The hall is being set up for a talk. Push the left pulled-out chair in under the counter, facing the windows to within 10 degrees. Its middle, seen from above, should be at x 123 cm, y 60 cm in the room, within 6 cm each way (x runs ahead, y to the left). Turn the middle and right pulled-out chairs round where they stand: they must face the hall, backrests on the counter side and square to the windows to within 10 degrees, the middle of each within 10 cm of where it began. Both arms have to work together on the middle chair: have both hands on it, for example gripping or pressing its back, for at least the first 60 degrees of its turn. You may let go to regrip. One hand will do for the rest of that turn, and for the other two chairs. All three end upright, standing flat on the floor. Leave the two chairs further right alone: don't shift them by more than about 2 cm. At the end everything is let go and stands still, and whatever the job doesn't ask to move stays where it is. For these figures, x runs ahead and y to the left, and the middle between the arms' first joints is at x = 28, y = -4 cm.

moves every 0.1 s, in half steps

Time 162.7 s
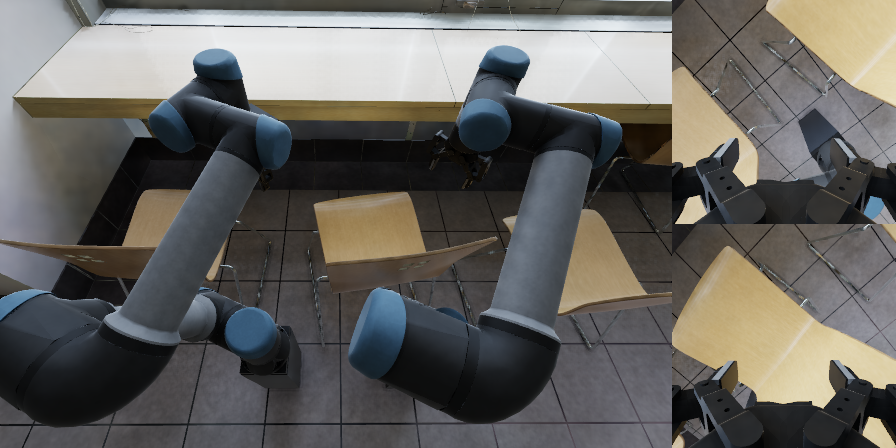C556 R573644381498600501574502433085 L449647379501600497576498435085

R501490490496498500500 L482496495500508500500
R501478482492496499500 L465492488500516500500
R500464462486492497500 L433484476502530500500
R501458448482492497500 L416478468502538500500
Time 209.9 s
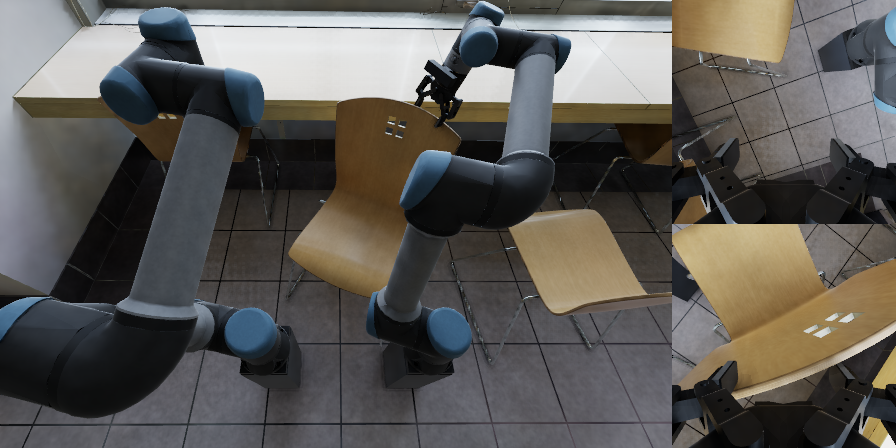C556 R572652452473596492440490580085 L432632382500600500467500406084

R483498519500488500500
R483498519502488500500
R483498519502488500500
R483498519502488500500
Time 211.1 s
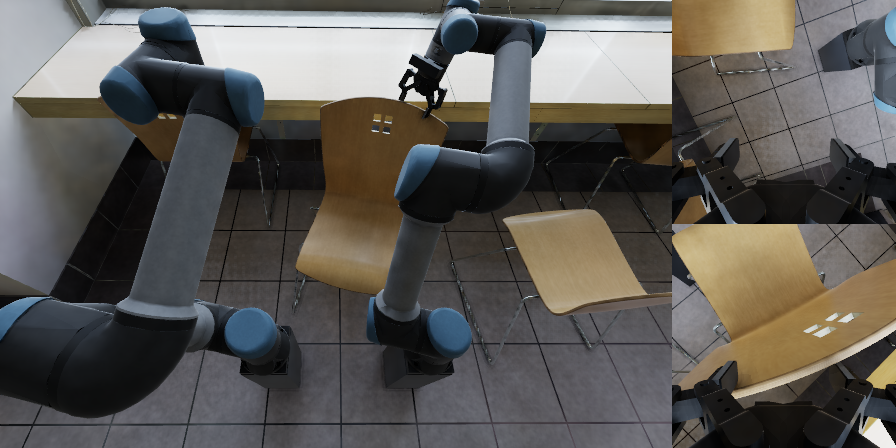C556 R562651460475596486425490566085 L432632382500600500467500406084

R479496515500488500500
R479496515500488500500
R479496515502488500500
R479496515502488500500
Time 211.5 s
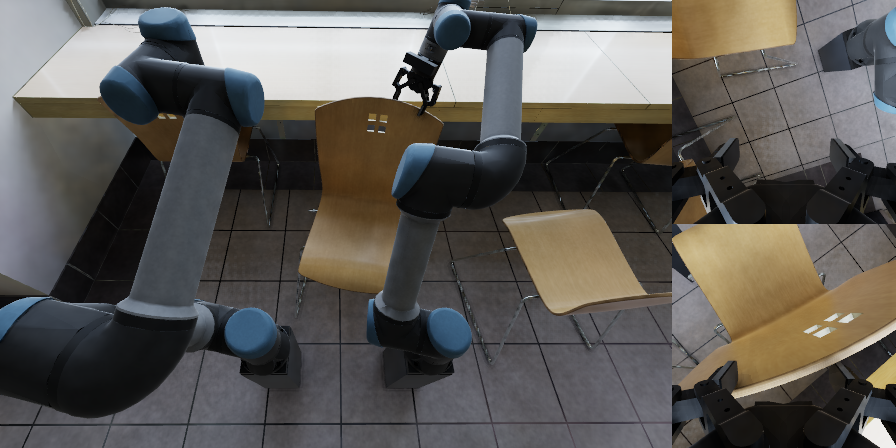C556 R558651462476596484421490560085 L432632382500600500467500406084

R479496515502488500500
R479496513502488500500
R479496513502488500500
R479496513502488500500
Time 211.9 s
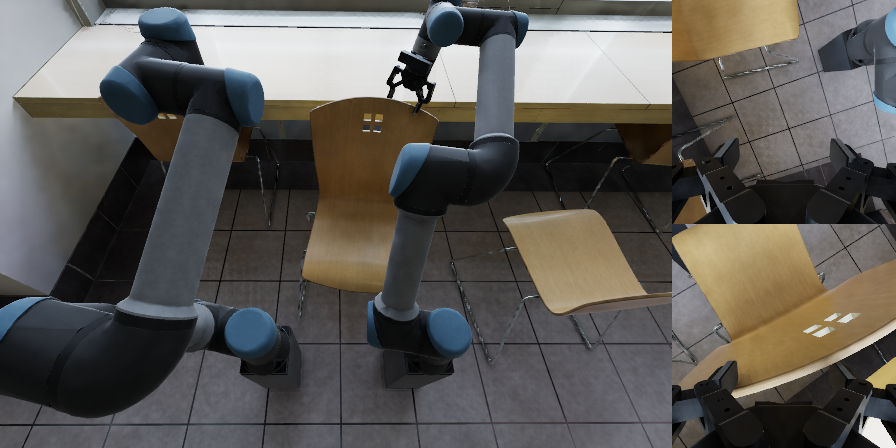C556 R554651464477596483417490554085 L432632382500600500467500406084

R477496513502490500500
R477496511502490500500
R481496509502490500500
R483496509502490500500
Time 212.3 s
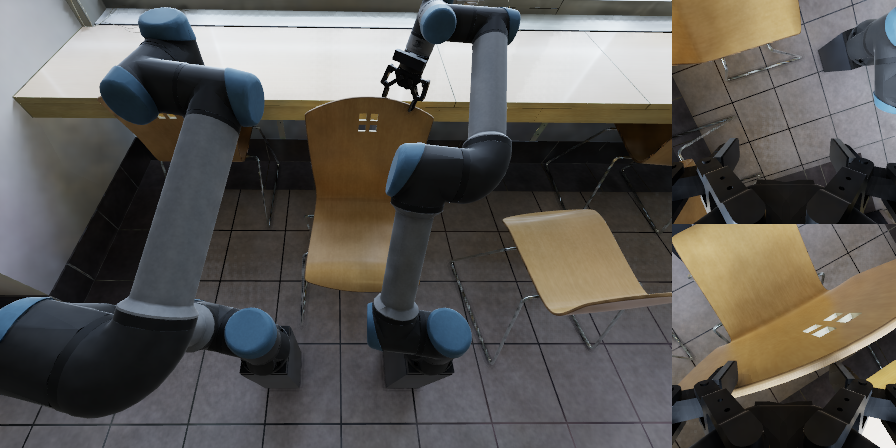C556 R550651466478596482414489549085 L432632382500600500467500406084

R489496507502494500500
R492496505500496500500
R498496504
R498496502
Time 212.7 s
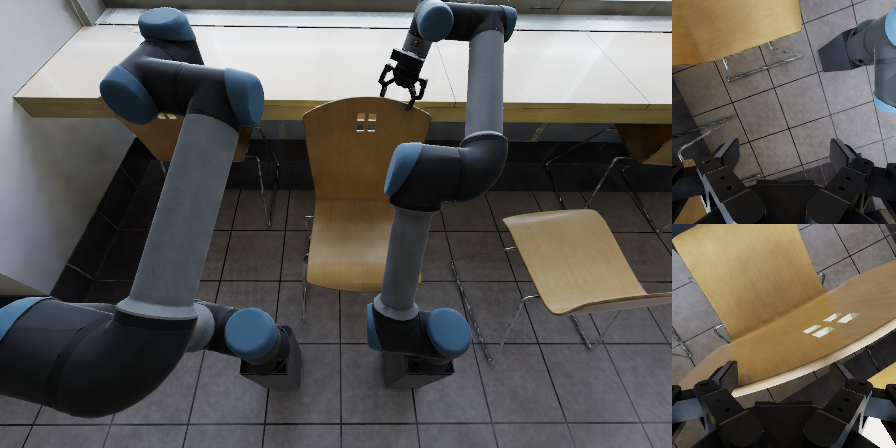C556 R549651466478596480413490547085 L432632382500600500467500406084

hold
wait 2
R500496502502508496500
R500494502500518494500
R500482502503534492500
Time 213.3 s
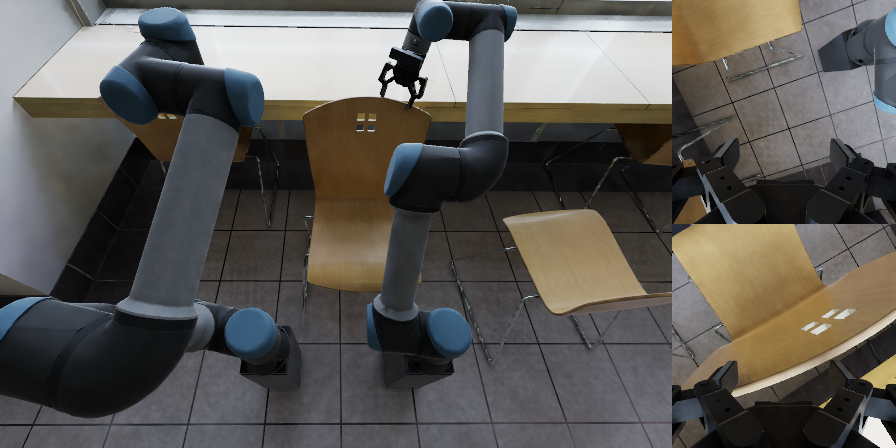C556 R549649467479596483416491553085 L432632382500600500467500406084

R500476502505544490500
R513446491519558487500
R527424480527564486500
R560428440521554485500
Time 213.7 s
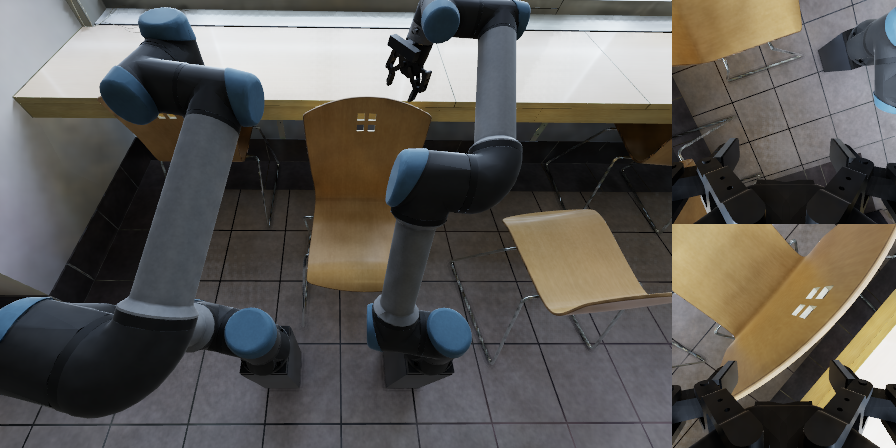C556 R552638465484599503438488577085 L432632382500600500467500406084

R584452411505540486500
R604474389493528488500
R604478389491526487500
R604482387491526487500
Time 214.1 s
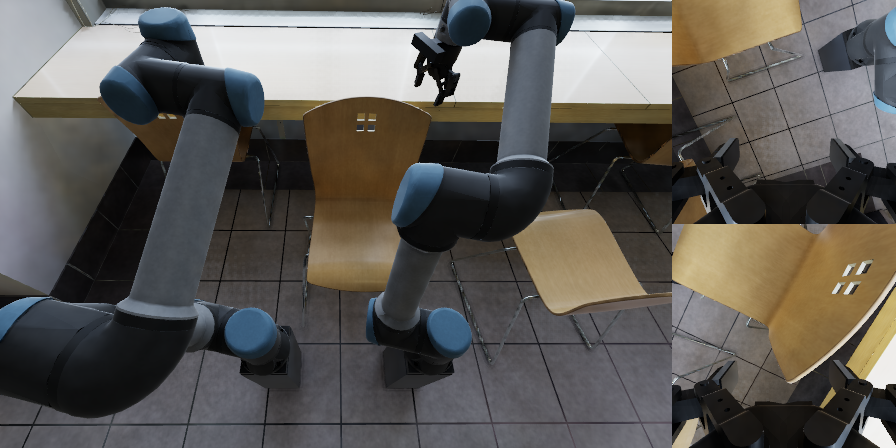C556 R569630446493600505452493588085 L432632382500600500467500406084

R604482387491526487500
R606484385493526491500
R606488385492526493500
R604496383494530498500
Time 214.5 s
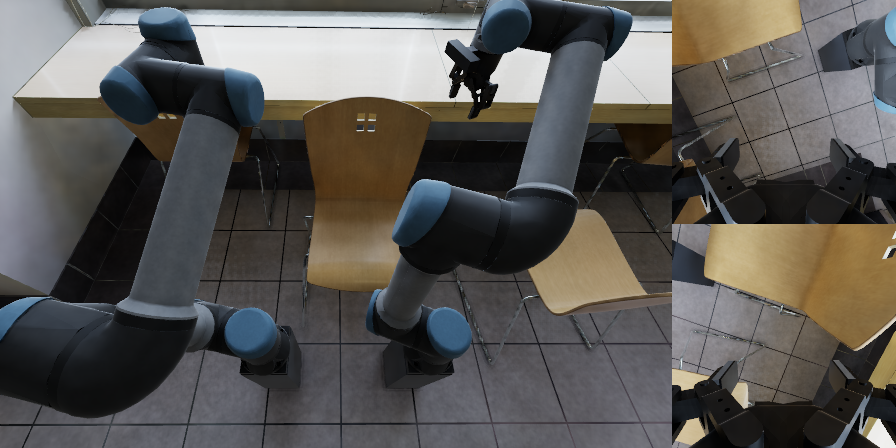C556 R588625425500600502467498594085 L432632382500600500467500406084

R604500385494530500500
R604504385496532502500
R604502385496530502500
R604504385498530502500
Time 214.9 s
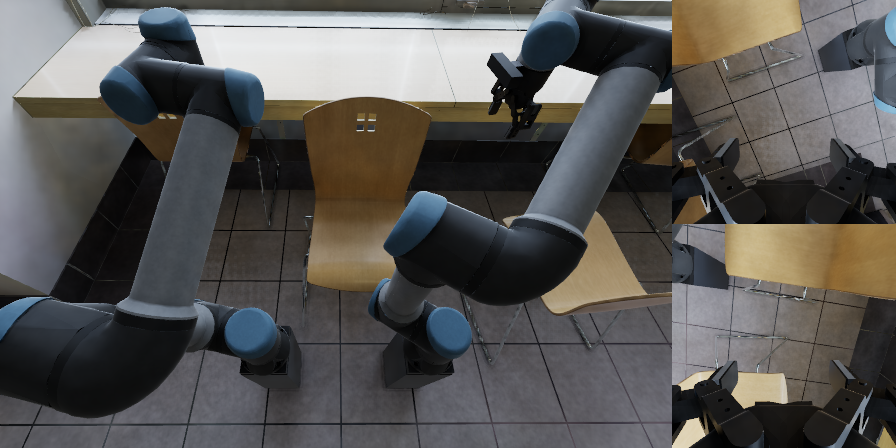C556 R607623404501600502485499599085 L432632382500600500467500406084

R606502385498530502500
R611506393498528502500
R619508402496526502500
R626514412496522502500
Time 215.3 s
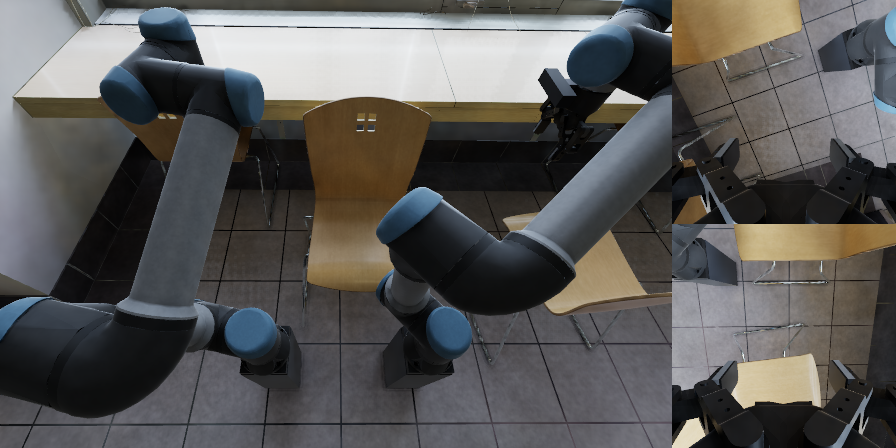C556 R627622385501600501501499600085 L432632382500600500467500406084

R632516418498520504500
R633518421498518504500
R635518423498518504500
R635516423498518502500
